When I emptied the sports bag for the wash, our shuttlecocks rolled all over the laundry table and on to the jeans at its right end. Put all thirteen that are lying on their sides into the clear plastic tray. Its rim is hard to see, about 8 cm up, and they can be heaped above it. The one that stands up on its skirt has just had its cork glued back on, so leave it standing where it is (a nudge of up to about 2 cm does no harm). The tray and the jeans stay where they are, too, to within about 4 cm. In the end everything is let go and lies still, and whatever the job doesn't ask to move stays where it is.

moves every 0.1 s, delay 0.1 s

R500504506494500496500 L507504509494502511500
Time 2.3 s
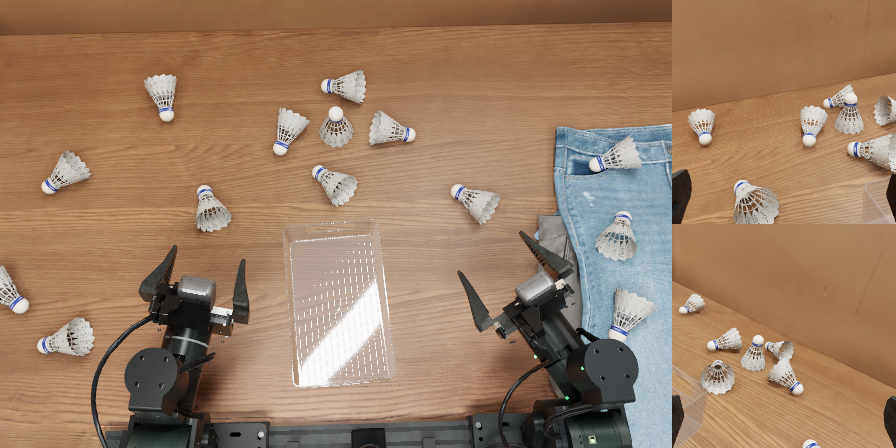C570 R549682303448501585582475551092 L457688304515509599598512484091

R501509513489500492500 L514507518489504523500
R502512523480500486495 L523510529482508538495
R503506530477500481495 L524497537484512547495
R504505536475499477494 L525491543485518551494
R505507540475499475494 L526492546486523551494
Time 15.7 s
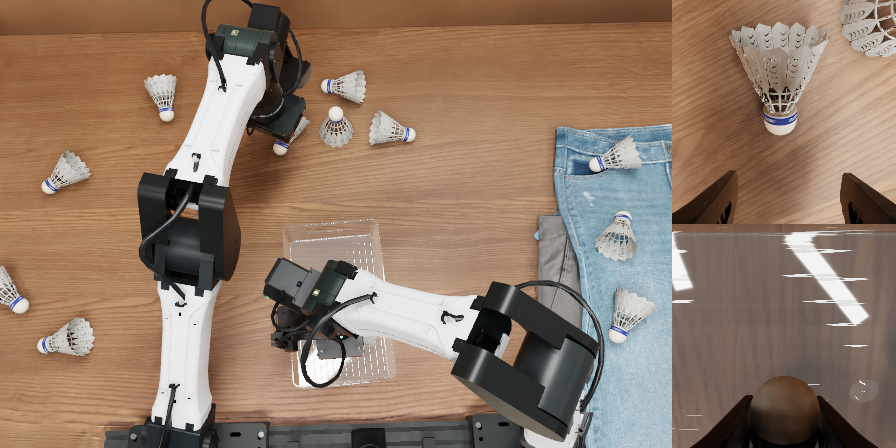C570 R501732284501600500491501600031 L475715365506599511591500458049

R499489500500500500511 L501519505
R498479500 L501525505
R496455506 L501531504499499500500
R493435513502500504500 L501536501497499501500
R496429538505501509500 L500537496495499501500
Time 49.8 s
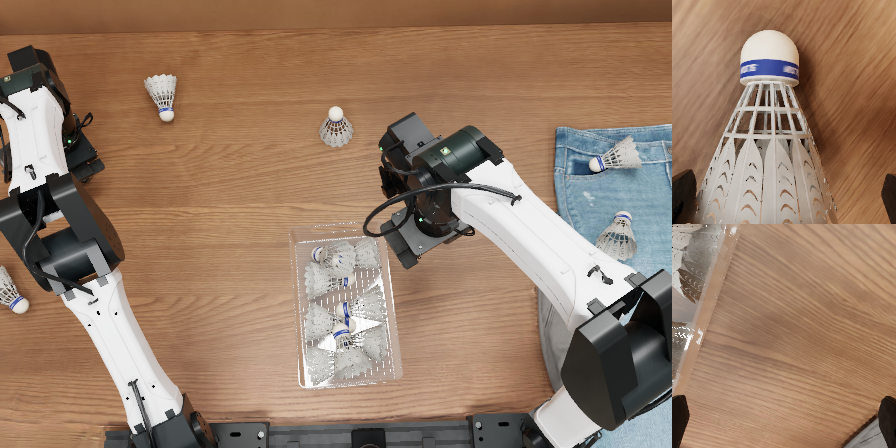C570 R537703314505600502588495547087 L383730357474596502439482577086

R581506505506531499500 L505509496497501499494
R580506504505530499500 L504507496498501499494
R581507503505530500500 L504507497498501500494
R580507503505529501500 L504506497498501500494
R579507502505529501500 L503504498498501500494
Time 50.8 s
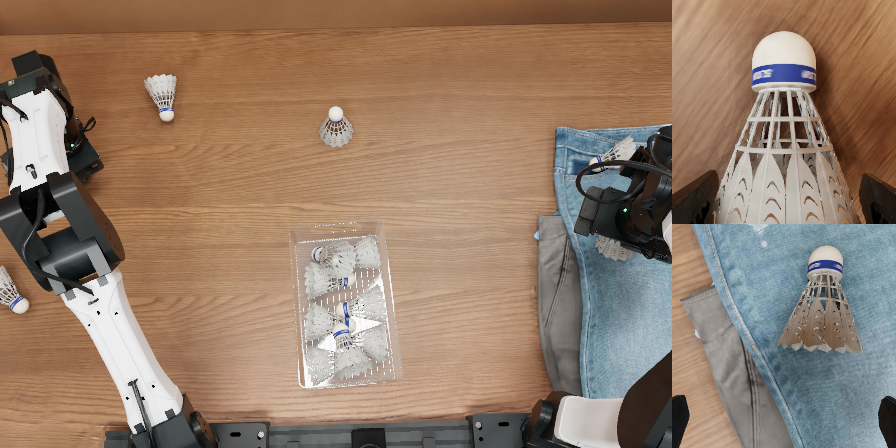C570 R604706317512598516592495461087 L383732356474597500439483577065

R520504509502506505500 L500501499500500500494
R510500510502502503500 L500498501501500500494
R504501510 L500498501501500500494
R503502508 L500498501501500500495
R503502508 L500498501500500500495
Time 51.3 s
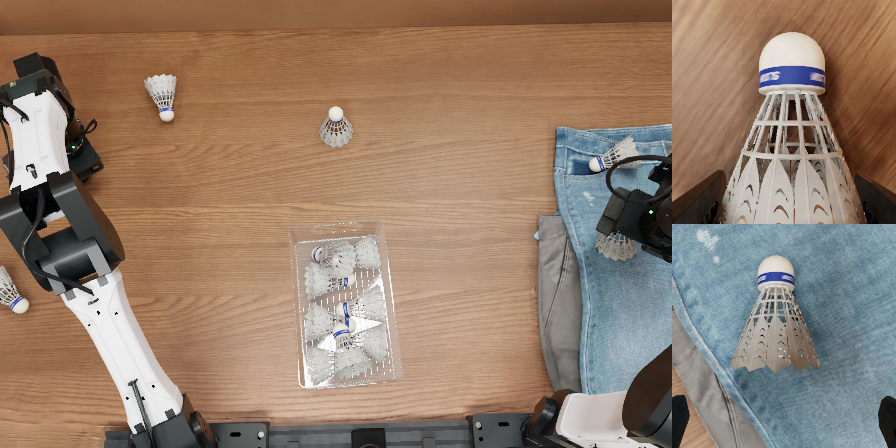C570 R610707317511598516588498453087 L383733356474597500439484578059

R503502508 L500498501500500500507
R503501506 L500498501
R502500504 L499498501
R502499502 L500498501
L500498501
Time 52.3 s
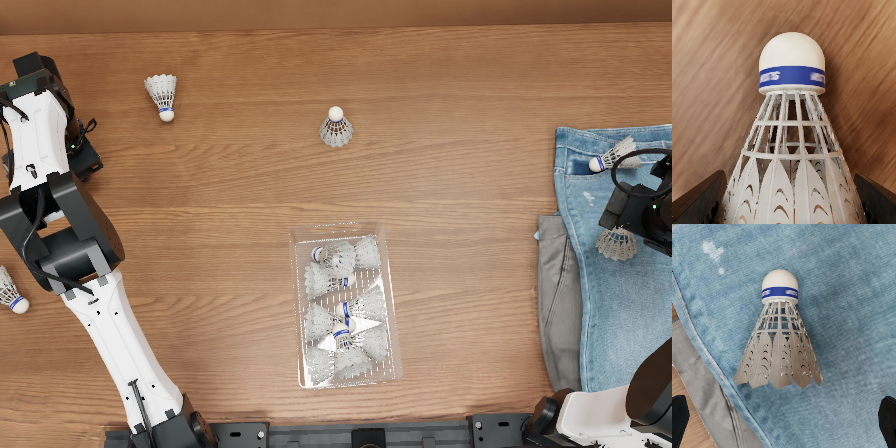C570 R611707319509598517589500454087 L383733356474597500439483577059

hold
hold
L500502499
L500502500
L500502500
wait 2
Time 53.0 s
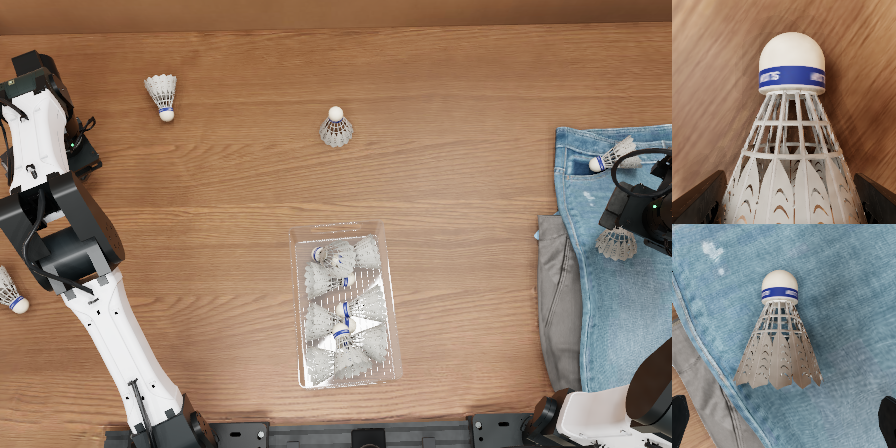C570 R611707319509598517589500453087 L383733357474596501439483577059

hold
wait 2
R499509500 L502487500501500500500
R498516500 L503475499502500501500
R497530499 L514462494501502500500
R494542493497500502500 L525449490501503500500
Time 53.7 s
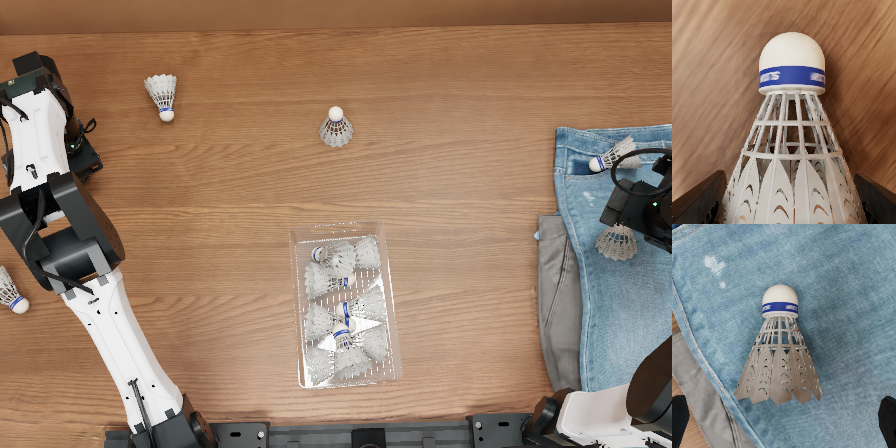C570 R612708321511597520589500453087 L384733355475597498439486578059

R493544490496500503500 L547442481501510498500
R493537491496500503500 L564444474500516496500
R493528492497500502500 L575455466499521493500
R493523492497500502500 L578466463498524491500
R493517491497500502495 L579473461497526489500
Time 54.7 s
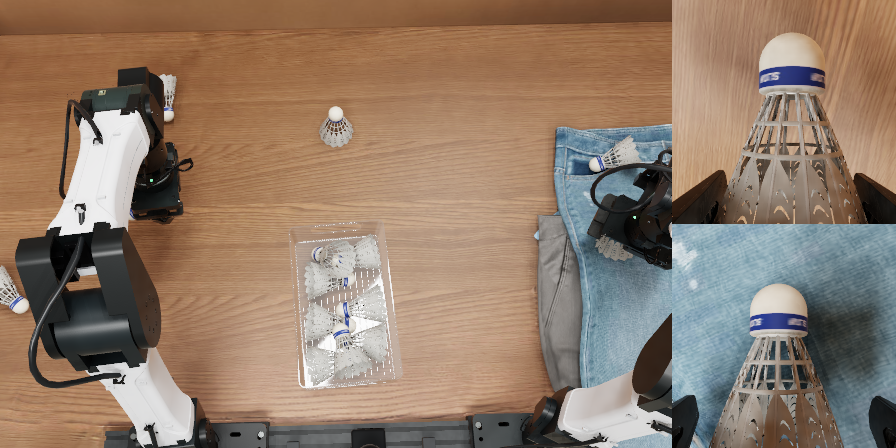C570 R612722321510598519589500454077 L436709328490599494484505599059

R495506494498501501494 L580480454499526486500
R497503498500501501494 L579481453499526486500
R499501499500501500494 L579482452500525485500
R499501499500500500494 L579482451500525485500
R499499500500500500494 L578482450500524485500
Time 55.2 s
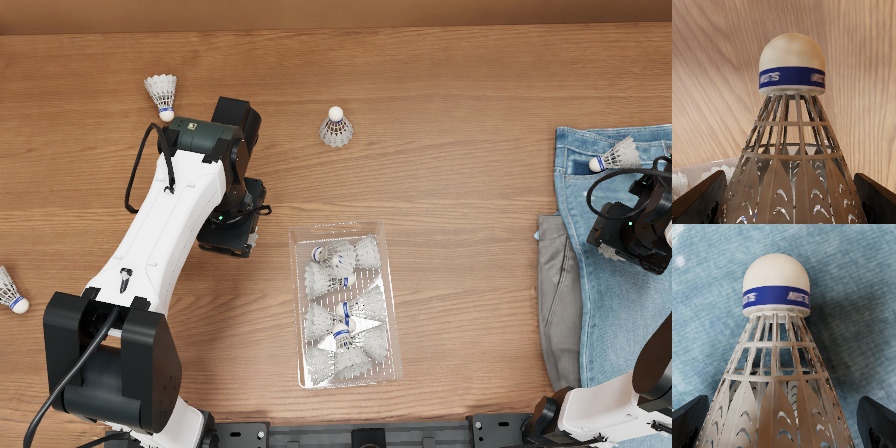C570 R611724319509598517588500453066 L468702312501600494522506597059

R500499500500500500494 L577483449499524485500
R500499500500500500494 L573496450499521486500
R500499500500500500494 L568508451499519486500
R500499500500500500495 L550533461498513489500
R500499500500500500495 L533551468497507492500
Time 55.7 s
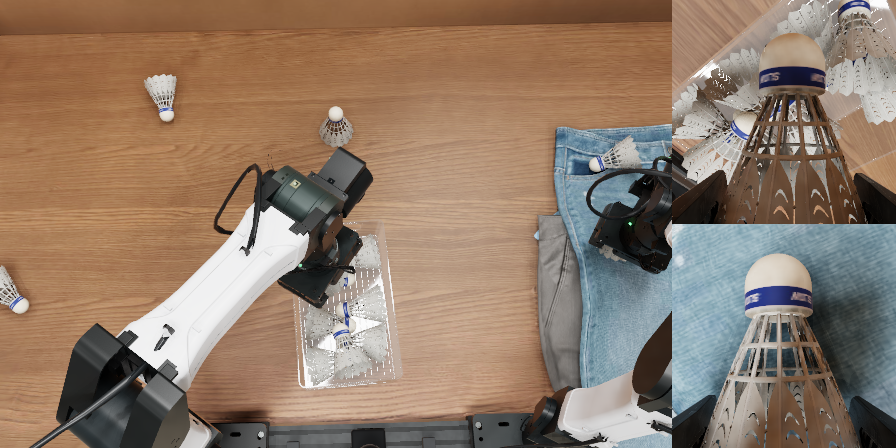C570 R611724319509598517588500453060 L500701297514599494555498584059

R500499500500500500507 L513554477496502496500
L502550481494500499500
L497538485495500500500
L497528486496500500500
L498515488496500500500
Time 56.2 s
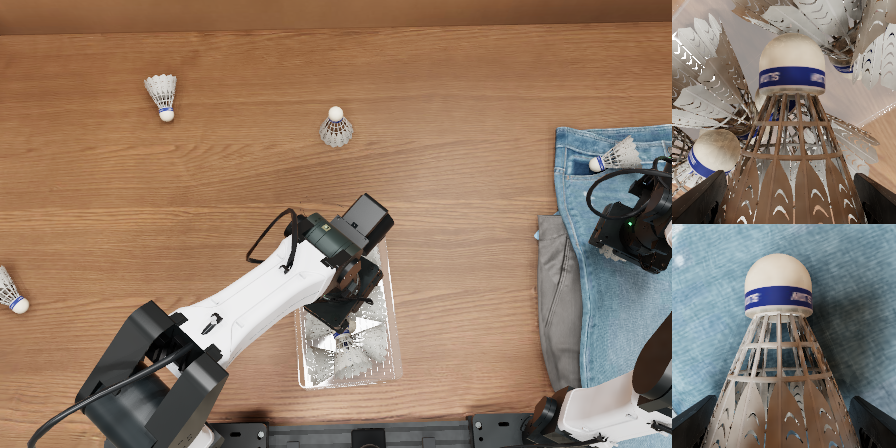C570 R611724319509598517588500453060 L506719293518598493558495581059

L499509488496500499500
L499505489497500499500
L499504489497500499500
L499504489497500499500
L499504489497501499500
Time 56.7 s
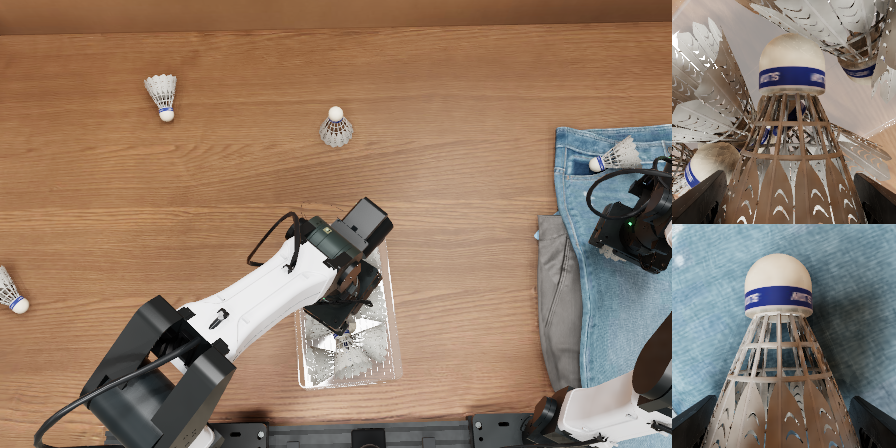C570 R611724319509598517588500453060 L505721292518598492558496582059

L500502491
L501500495
L501499498
L501498500
L501498500
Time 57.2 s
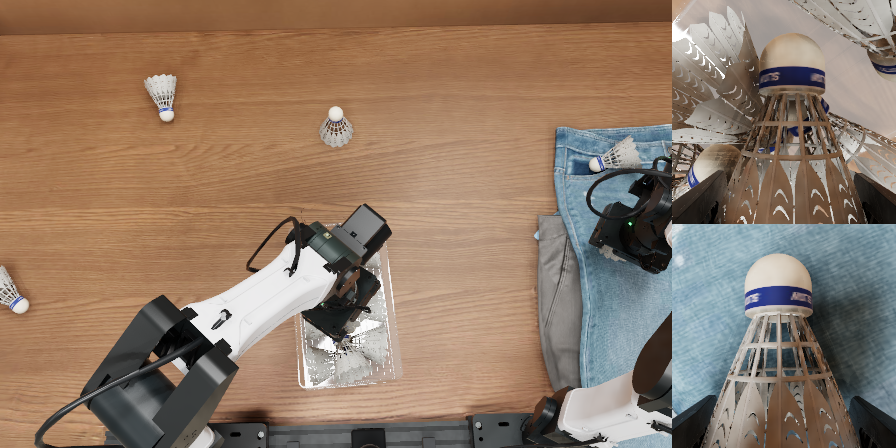C570 R611724319509598517588500453060 L505723290518598489558498581059

L501497501
L500498501
L500498501
L500498501
hold
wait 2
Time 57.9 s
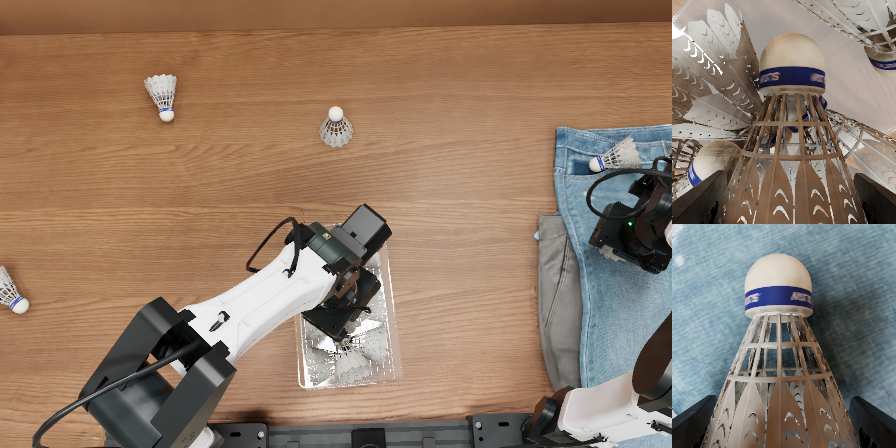C570 R611724319509598517588500453060 L505722290518598490558498581059

R500489500 L500500500500500500515
R500478500 L500500500500500500515
R492465502 L498490502500500500509
R485457503503501499500 L495480503
R464459503503505501500 L491460506
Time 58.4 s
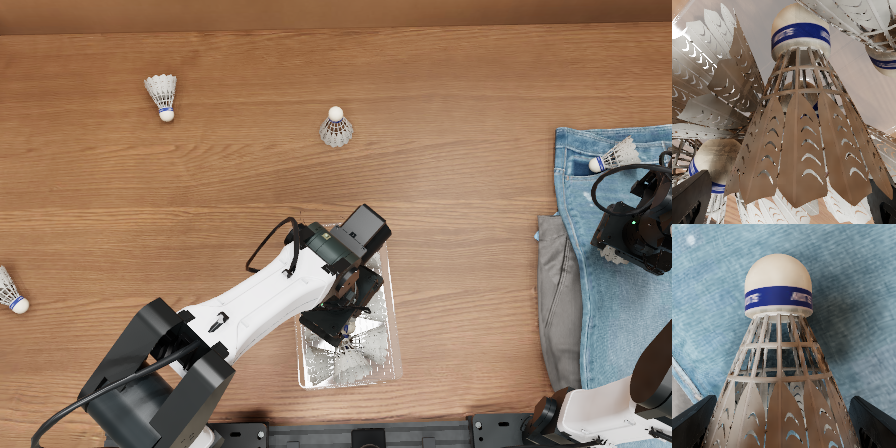C570 R608718316507599513588500453060 L504722289517598489558499581073

R448465502501510504500 L491444512503500498500
R435474498499515507500 L470445517506500498507
R433478498499519508500 L449456518506501499507
R431480497498522509500 L429475517505503503510
R429480498497523509500 L422487517505505505508
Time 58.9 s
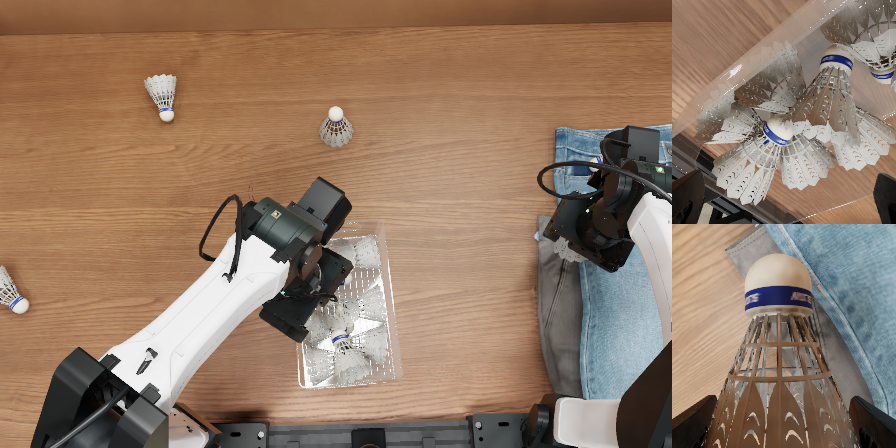C570 R583707313501600507584503446060 L490704289517598488554501584081

R427481498497524510500 L416499514504507508500
R426483497496524510500 L412507509503509510500
R425484495494525510500 L410511506501510511500
R424486494492525510500 L409511505501511511500
R423489493490524510500 L409511504500511511500
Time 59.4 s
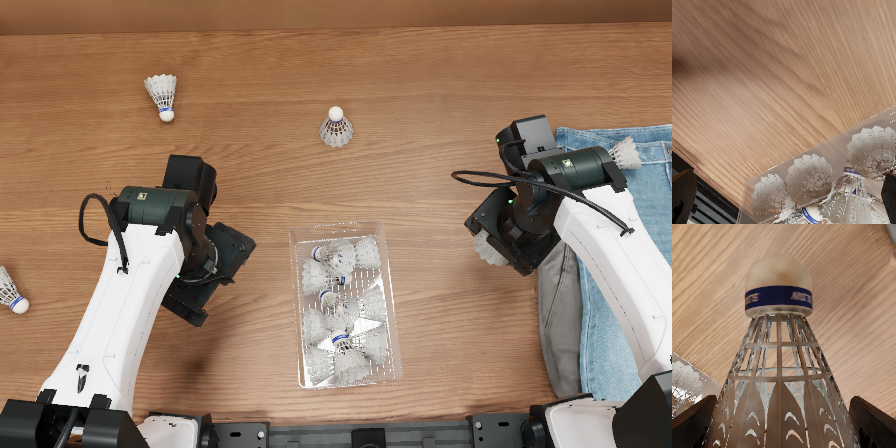C570 R552699310490600502571509430060 L456703295511599494551500586086

R423491492489524509500 L409513503499511511500
R423490492488524509500 L409515504497511511500
R423490491487524508500 L409513505497511511500
R426501491487522507500 L407509508498511511500
R429513491487520506500 L406506509499510511500
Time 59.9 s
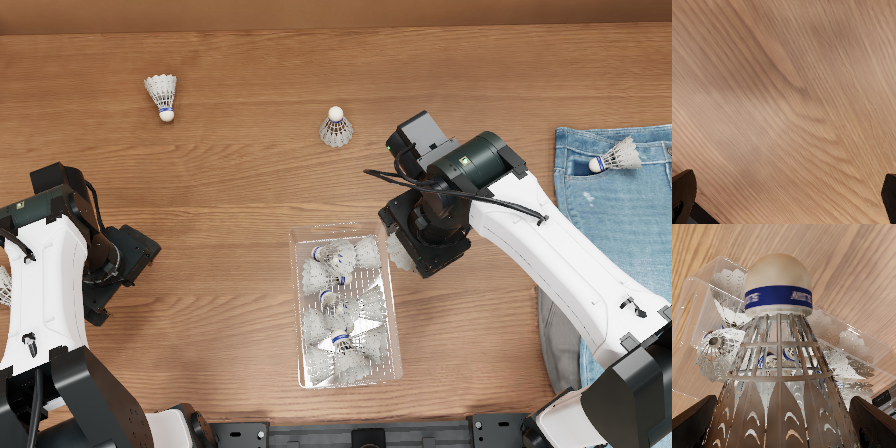C570 R520694306478597494553507416060 L421708297500600495552504585087

R445534493490516504500 L406507508498509510500
R459548496493512502500 L406508507497508510500
R481550495494508499500 L409508507497508509500
R496551492493505496500 L412508506497507509500
R502541493494503497500 L428507504498506508500
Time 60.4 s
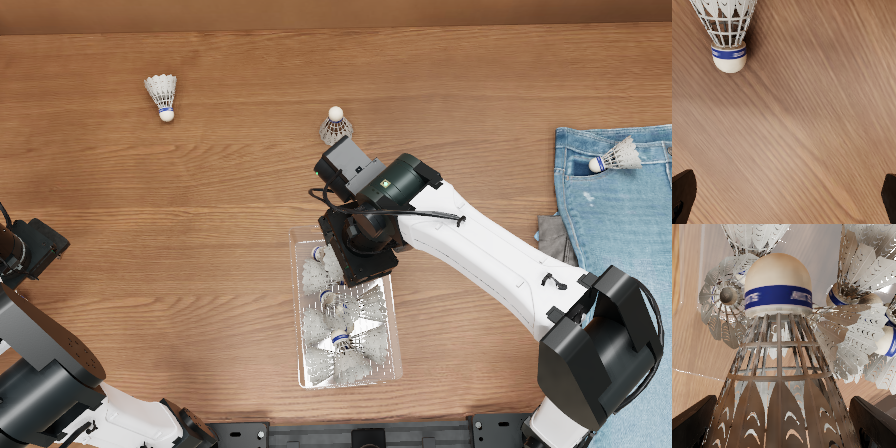C570 R501706305470595492540504409060 L384712300489599497555509583087

R502532494496502497500 L444506503498505506500
R502523494496501498500 L466504501497504504500
R502517495497500498500 L479503501497503503500
R502515495497500498500 L487503500498502502500
R502514496497500498500 L488503500
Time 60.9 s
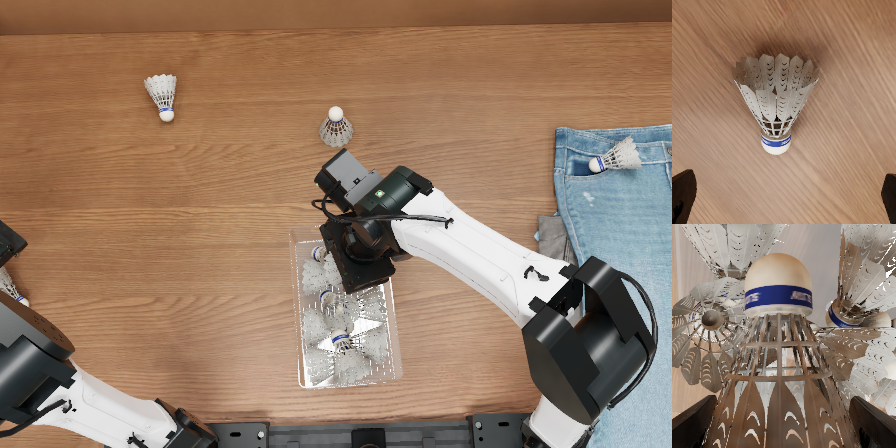C570 R501712304471595491538503408060 L370713301483599497557512581087

R502514496497500498500 L489503500
R502514496497499498500 L489503500
R502512496498499498500 L491503499
R501507497 L494502498
R500502499 L496501499
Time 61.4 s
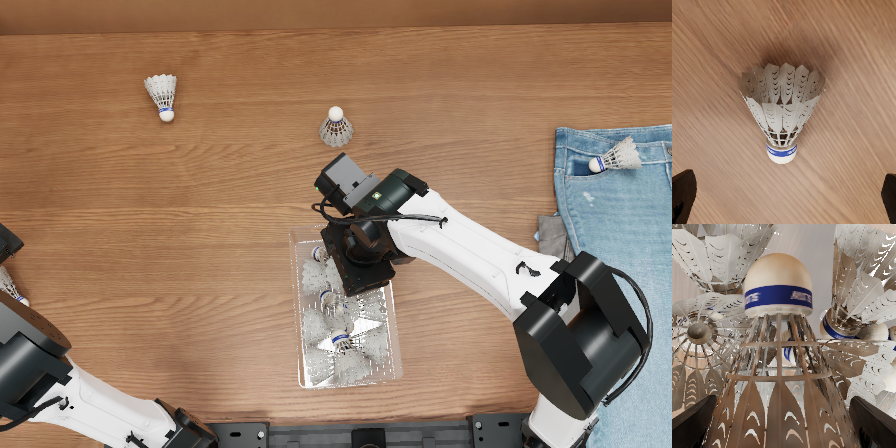C570 R501715303472595488538500407060 L368713301483598496558513580087

L498500500
hold
hold
hold
R500500500500500500515 L497504502
R500500500500500500515 L494509503
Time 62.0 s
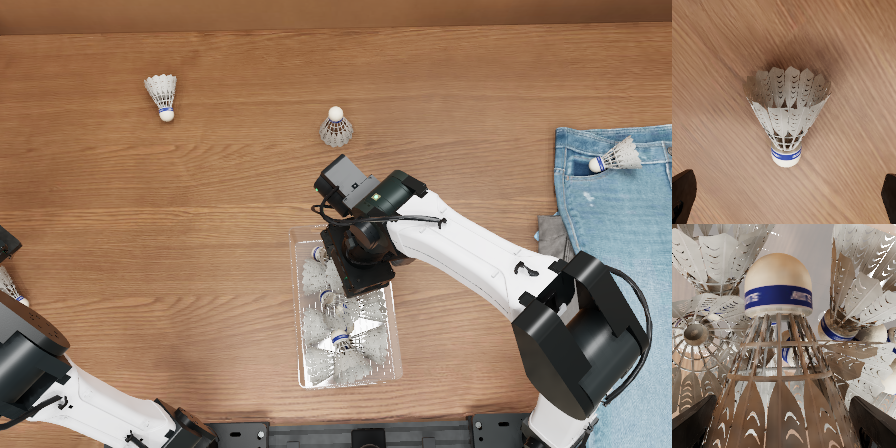C570 R501715303472595488538500408063 L367714301482598496558514580087

R503491502500500500509 L490517504
R505483503 L488523504
R513470508 L488528504
R517458515503500502500 L489531503
R535458528505501503507 L493528501
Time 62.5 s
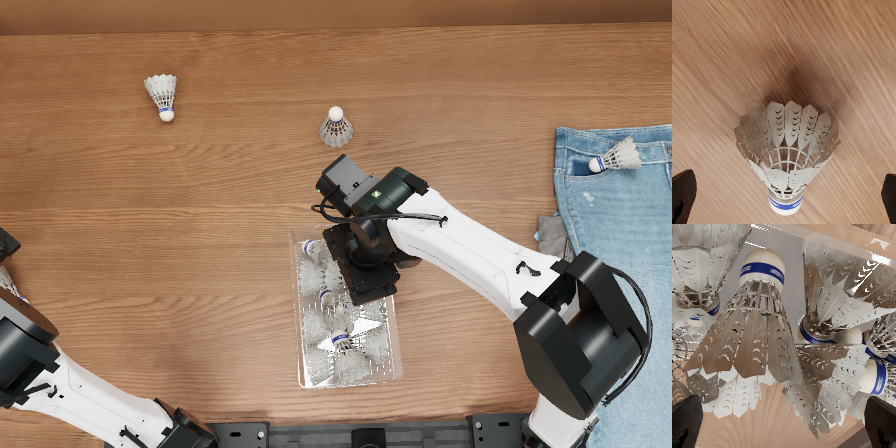C570 R505714302476596484539494408074 L362722304481598496557514581087

R551463535507501504507 L496525500
R564471539509501502510 L499519498
R568478539510499501507 L502518497
R572484536510498498500 L504517496
R575488535509498497500 L506516495498499497500
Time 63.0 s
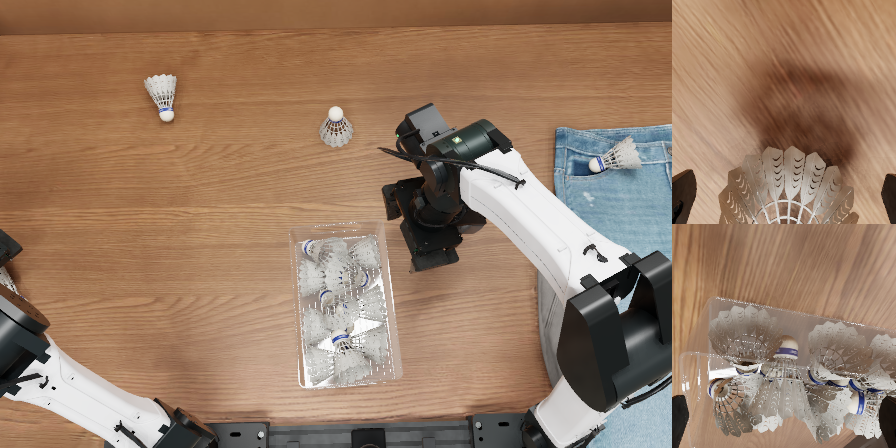C570 R527707315475596487533496406087 L358730305479598497557514581087

R577490535509497495500 L507513494498499497495
R577491536509497495500 L507510494498499497495
R577492538509497494500 L507508494498499497494
R578496537508497493500 L507508494498499497494
R578497536507497493500 L507508494498499497494
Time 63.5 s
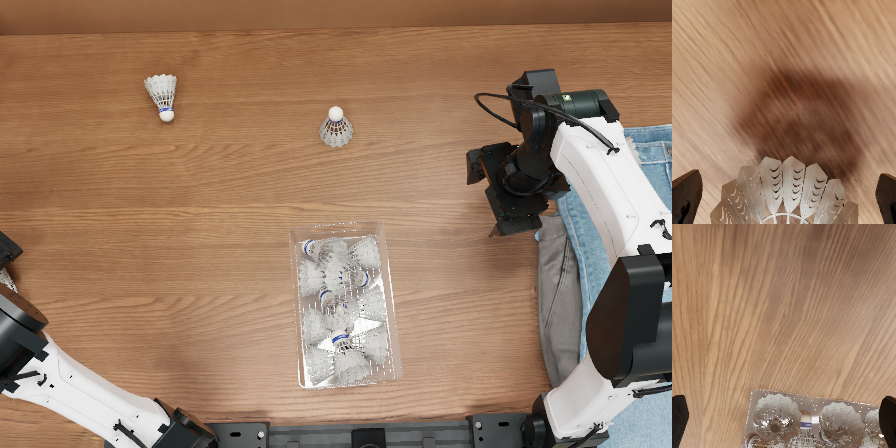C570 R557706328478597495529502404087 L357732305480598497557514581080

R579497535507498493500 L507507495499499498494
R579496535506498492500 L507506495499499498494
R580496534506498492500 L506505495499500498494
R580497534506498492500 L503502498500500499494
R581497533505499492500 L502500499500500499494
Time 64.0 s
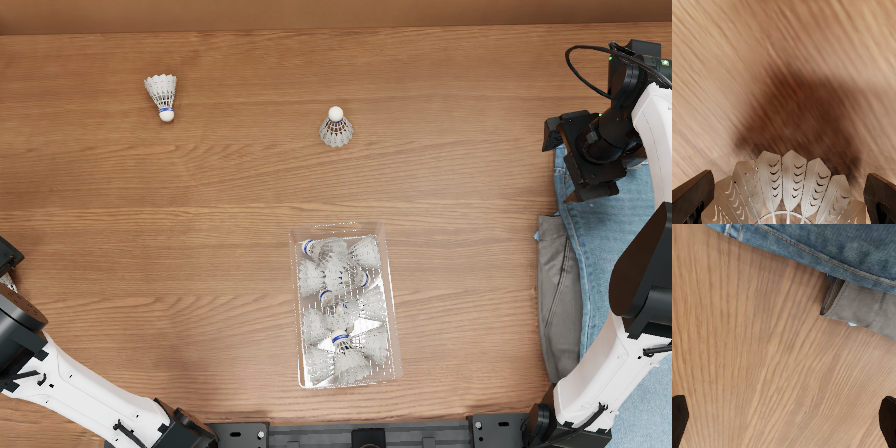C570 R588708343483599502527507404087 L359733304482598496557514581069

R577497530505499493500 L502500500500500500494
R574496529505499493500 L502500500500500500494
R559495522504499494500 L501499500500500500494
R547495517504499494500 L500498502501500500494
R528494508502499495500 L499497502501500500494
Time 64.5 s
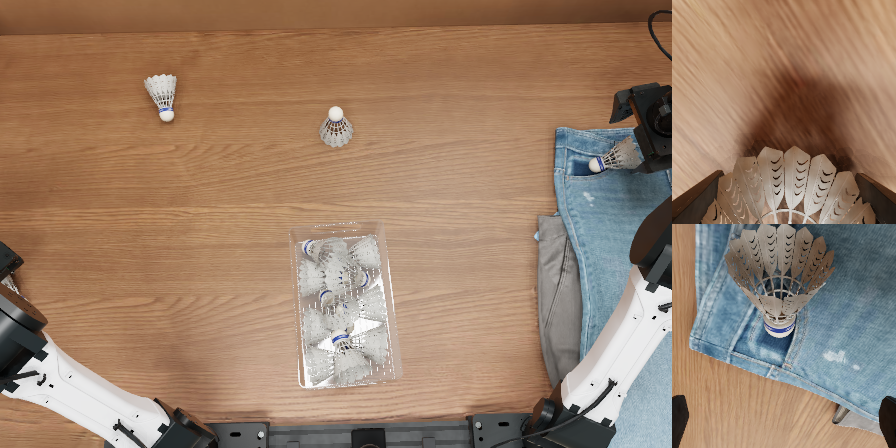C570 R615709356488599507526510404087 L359734303482598495558514581060

R517493504502499496500 L499497502501500500495
R511493500501500497500 L499497502501500501495
R510494499 L499497502501500501507
R510494499 L499498502
R510494498 L499498502
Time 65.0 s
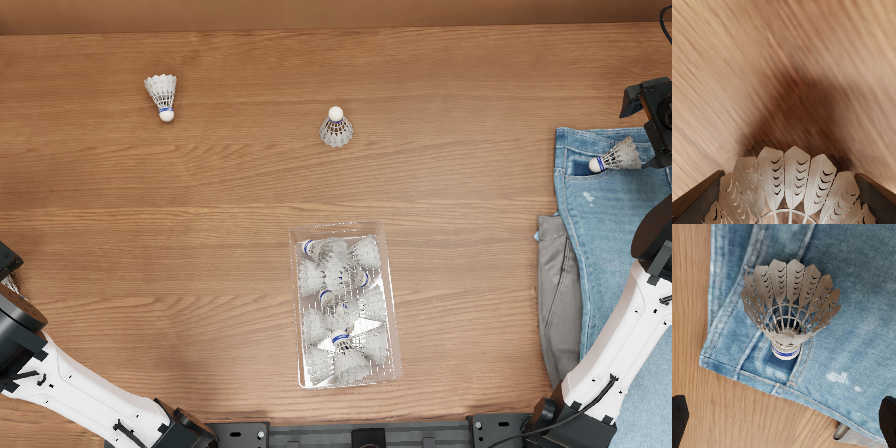C570 R618709358490599509528511405087 L359734303482598495557514581059

R509496498 L499498502
R506498498 L499498502
R503498499 L499498501
L500498501
L500498501
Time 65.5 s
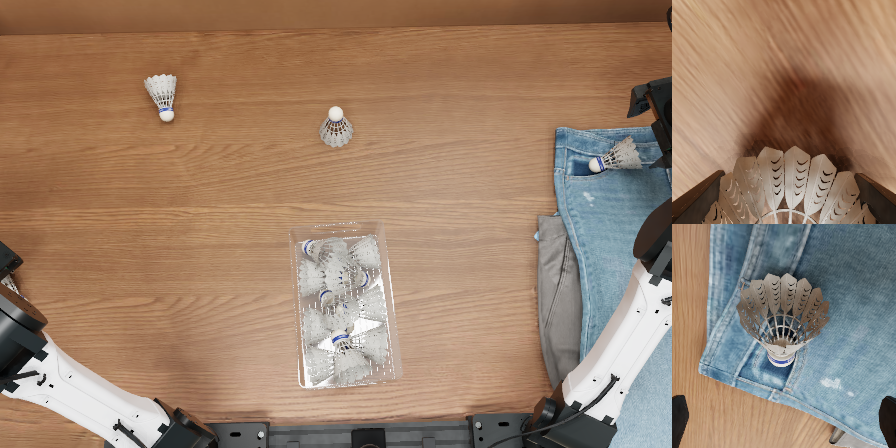C570 R621708357492599509527511404087 L359734303482598495557514581059

L500498500
hold
hold
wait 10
R502505502499501498500 L501488500
R504509505498502497500 L502476501
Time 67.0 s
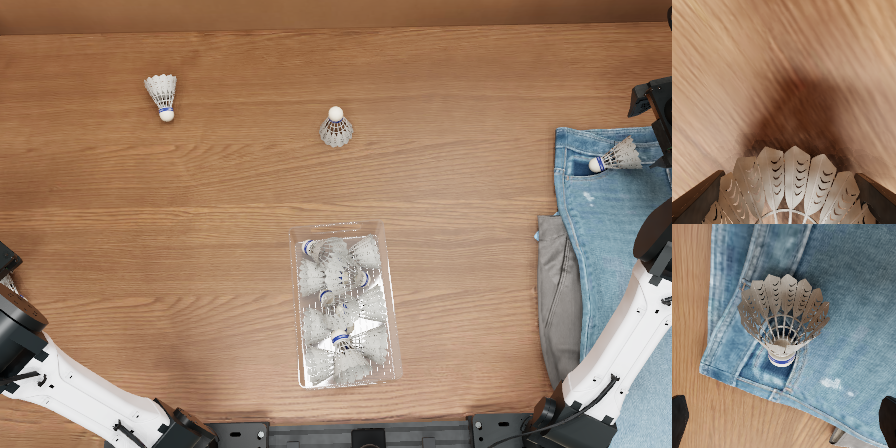C570 R621708357492599509527511404087 L359733303482598496557514581059

R507519507497505494500 L512464500500502500500
R509527508495507492500 L518457502501503501500
R509534505494508491500 L540460500501513500500
R506540505493508492500 L562470498500522496500
R502537502494505494500 L578483494498532493500
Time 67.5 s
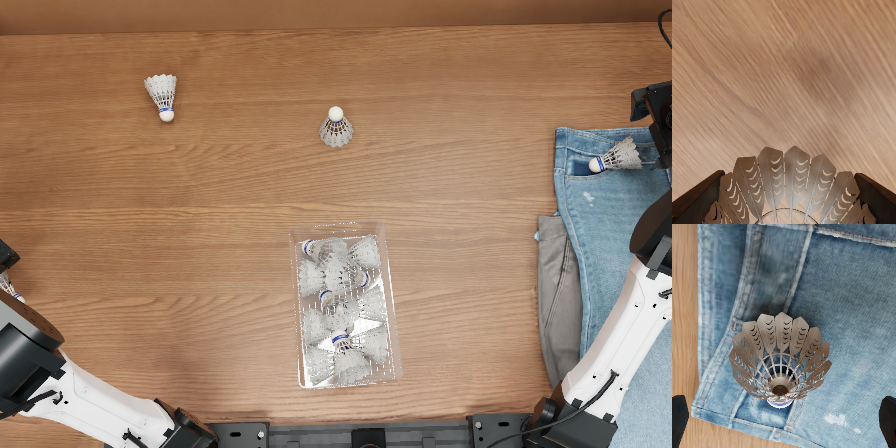C570 R625715359500600506522506403087 L368719301482598496562514577059

R499536498494504497500 L581489493497538491500
R498530496495502499500 L582491492498541491500
R498525497496502500500 L582491492499542491500
R497521498497501500500 L582492492500543492500
R497520498 L583492492500543492500
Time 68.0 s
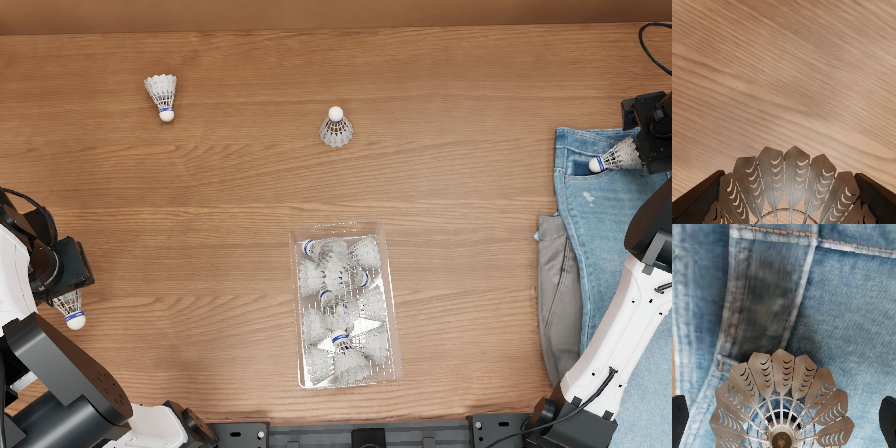C570 R627724360503600503519502402087 L402712297490599502591508540059

R497517496497501500495 L583493492501543492500
R496514496497501500495 L582492492501542492500
R496512496498501500494 L582493491502541493500
R497511497498501500494 L582493490502540493500
R496509497498501500494 L583493488503539493500
